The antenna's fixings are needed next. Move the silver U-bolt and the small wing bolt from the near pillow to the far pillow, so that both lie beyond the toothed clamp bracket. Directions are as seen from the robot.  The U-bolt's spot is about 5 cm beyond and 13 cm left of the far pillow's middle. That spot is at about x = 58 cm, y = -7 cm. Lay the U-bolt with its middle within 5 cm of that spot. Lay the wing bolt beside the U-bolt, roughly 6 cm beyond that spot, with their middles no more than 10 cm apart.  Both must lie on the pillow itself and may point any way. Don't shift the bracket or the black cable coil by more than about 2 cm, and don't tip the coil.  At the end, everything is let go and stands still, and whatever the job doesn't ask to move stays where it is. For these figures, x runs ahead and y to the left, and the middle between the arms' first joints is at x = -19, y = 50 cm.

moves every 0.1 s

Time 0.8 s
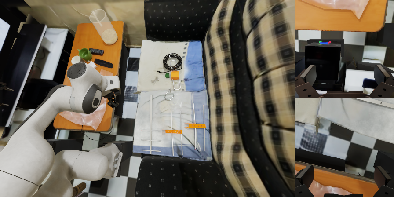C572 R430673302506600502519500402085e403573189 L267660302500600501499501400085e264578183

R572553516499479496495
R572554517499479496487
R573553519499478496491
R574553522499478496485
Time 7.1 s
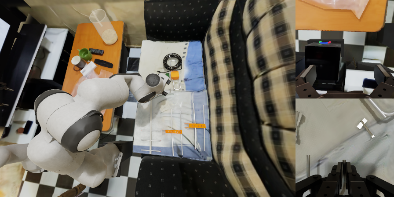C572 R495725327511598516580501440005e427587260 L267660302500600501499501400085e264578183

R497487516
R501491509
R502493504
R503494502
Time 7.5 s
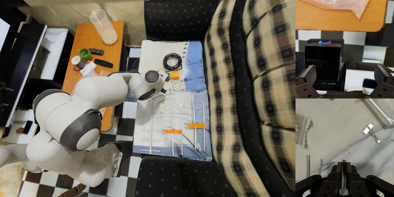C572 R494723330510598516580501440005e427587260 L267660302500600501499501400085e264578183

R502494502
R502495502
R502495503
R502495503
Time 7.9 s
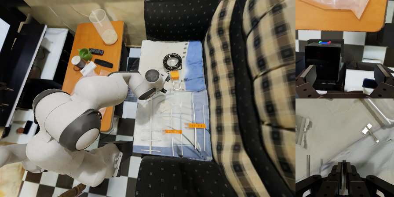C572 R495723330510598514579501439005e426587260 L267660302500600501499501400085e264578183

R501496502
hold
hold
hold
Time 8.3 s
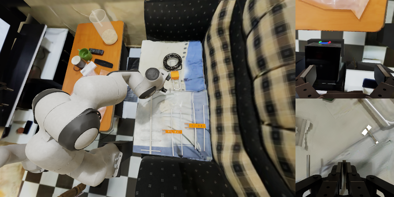C572 R495722330510599513579500439005e426587261 L267660302500600501499501400085e264578183

hold
R498499510
R497497520
R495493540501499500495
R494491555501498500495
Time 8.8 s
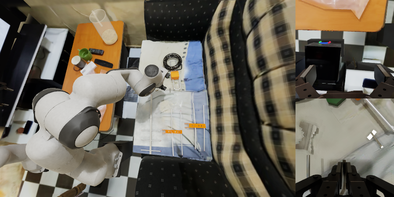C572 R494720336510599514579500439005e425588262 L267660302500600501499501400085e264578183

R492492573
R492494585500498500495
R492499593500497500495
R493504597
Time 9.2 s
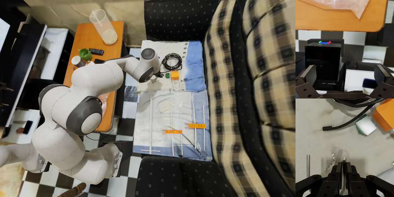C572 R490716355510599514581500441005e423593269 L267660302500600501499501400085e264578183

R495512597500498500495
R496519597500498500495
R498530589
R500538581501498500495
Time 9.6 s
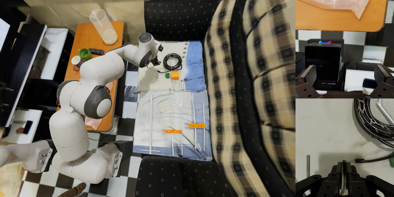C572 R485719384510599513582499443005e424610282 L267660302500600501499501400085e264578183

R503544565
R505546552
R506542539
R507535530
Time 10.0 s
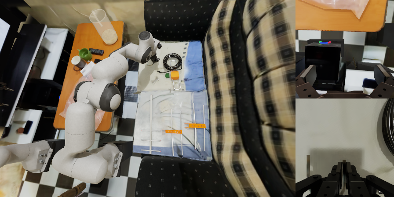C572 R484733397511599512583498444005e426628290 L267660302500600501499501400085e264578183

R507525522503500501495
R507517517503500502495
R507510513503501502495
R506506511503501502495
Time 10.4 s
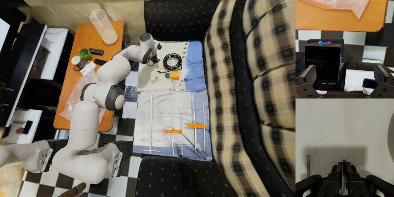C572 R484738400511599512583497444005e427637292 L267660302500600501499501400085e264578183

R505504510503501502495
R505505508503500502495
R504505507503500502495
R504504506503500502495
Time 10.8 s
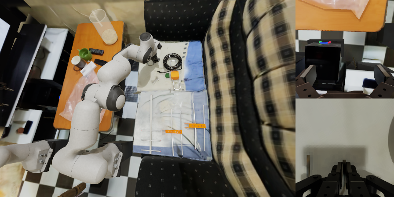C572 R485738400512599511583497444005e428638292 L267660302500600501499501400085e264578183

R504504506503500502495
R504504506503501502495
R504504505503501502495
R504504505503500502495
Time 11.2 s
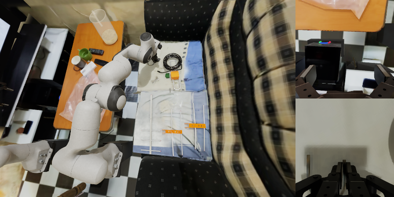C572 R485738401511599512583498444005e428638292 L267660302500600501499501400085e264578183

R503504504503500502495
R503504504
R503504504
R503503504
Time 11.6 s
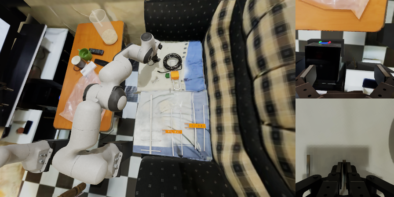C572 R485739401510599513583499444005e429639292 L267660302500600501499501400085e264578183

R503503504
R503503504
R503503503
R503503503502499500514
R503502503502499500513
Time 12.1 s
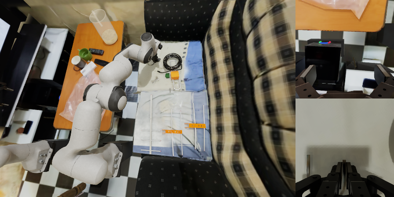C572 R485738401510599513583499444011e429639292 L267660302500600501499501400085e264578183

R503501503502499500511
R504501501
R504494500
R504487499
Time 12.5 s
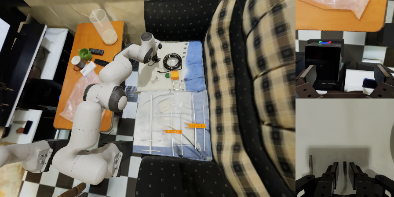C572 R485738402509599513583500444018e429639292 L267660302500600501499501400085e264578183

R506473495
R507459490501498500500
R511446475501494500500
R512438460500489500500
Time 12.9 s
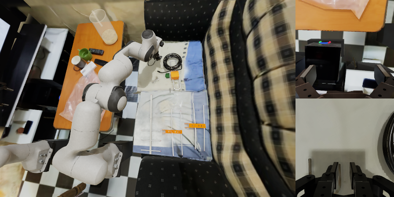C572 R488732402511598515583499445018e430636291 L267660302500600501499501400085e264578183

R515446436500486501507
R516457417500484502507
R515473403500482502508
R513485396500481502500
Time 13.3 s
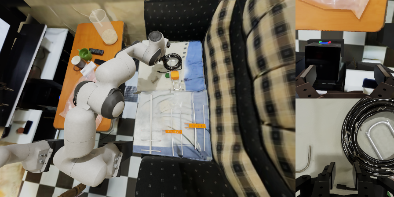C572 R501720385510598518591498458027e434616282 L267660302500600501499501400085e264578183

R509490394501481502500
R507492395501481502500
R506491397502481502500
R506491400502481502500
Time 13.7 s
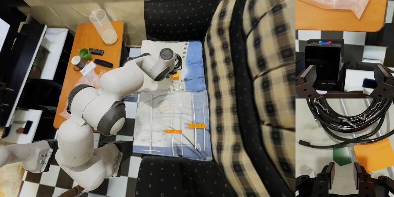C572 R511720357506598518597499475028e441602269 L267660302500600501499501400085e264578183

R504497410503483502500
R502504420503485501500
R496512439503487501500
R491518455503489501500
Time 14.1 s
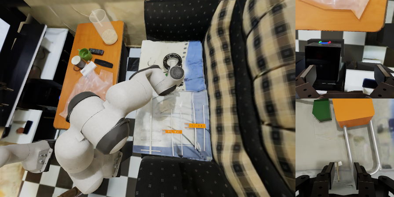C572 R518724335502598520599500489028e446597258 L267660302500600501499501400085e264578183

R486518472503491500500
R485516483502493500500
R486511491502495500500
R488508494502496500500
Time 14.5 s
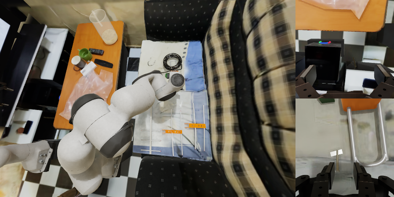C572 R517729331501598521600500495028e449598257 L267660302500600501499501400085e264578183

R490503495502498500500
R491500494
R491498494
R491498495
R491498495
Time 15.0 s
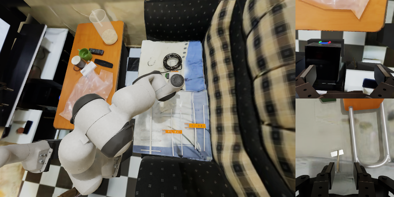C572 R517730331501598521600500496028e449598257 L267660302500600501499501400085e264578183

R491498495
R491498494
R493497494
R495495495
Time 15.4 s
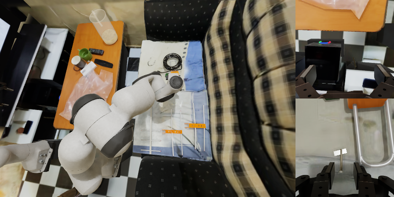C572 R515731330500597522600500497028e449598256 L267660302500600501499501400085e264578183

R497494497
R498494499
R499496500
hold
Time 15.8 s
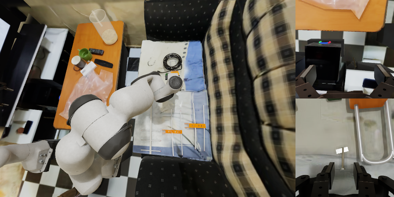C572 R515729330501597523600500497028e448596256 L267660302500600501499501400085e264578183

hold
R500503500
R500503500
R501502501
R501502501
R501502501
R501502501
R501502501
R501502501
R501502501
R501502501
R501502501
R502501501
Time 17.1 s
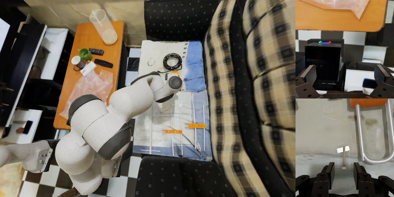C572 R514730329500597522600500497028e448596256 L267660302500600501499501400085e264578183

R502500501
R502500502
R502500502
R502504502
R501509503
R501515503500501500500
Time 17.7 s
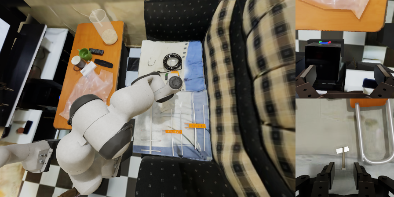C572 R515731329500598522600501497028e448597256 L267660302500600501499501400085e264578183

R500519503
R501518504
R502516504
R502512505
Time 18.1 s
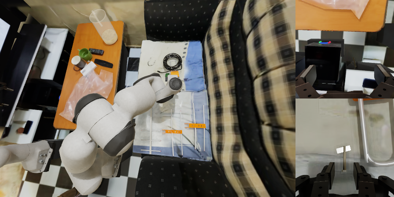C572 R514736329499598521600502497028e450600257 L267660302500600501499501400085e264578183

R502509504
R502506504
R502506504
R502506504501501498472
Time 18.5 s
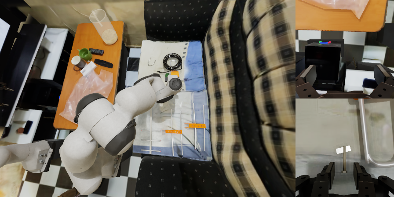C572 R514737329499598521600502496026e451600258 L267660302500600501499501400085e264578183

R502507504501501498472
R502507504501501499476
R499508503501501499485
R497508502501501500492
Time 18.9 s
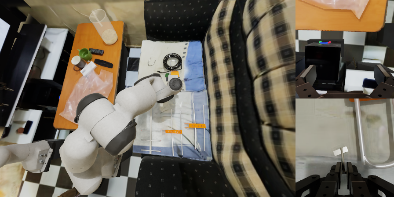C572 R515737330500598522600501496008e451601258 L267660302500600501499501400085e264578183

R497508502501501500492
R497501502501501500492
R497494502
R497484504
R496473507
R492464518
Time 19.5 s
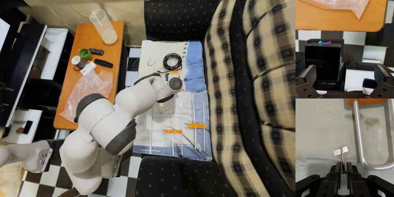C572 R516735331501597523600501495008e450600258 L267660302500600501499501400085e264578183

R487456526
R483459532
R481464535
R484475528
